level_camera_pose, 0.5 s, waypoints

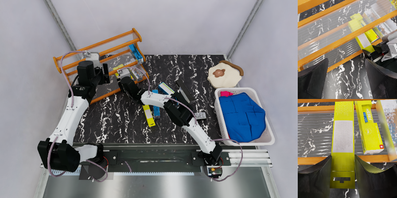R -182 863 623, -46 33 82, 87 2 49, 37. L -266 680 551, 0 43 90, 100 0 0, 68. Camera 941, -2 86 51, 100 2 0
R455716406454533582587502549037 L433670388500543590600500500068

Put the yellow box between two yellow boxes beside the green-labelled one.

R452719416456536582588502547027 L433670388500543590600500501068
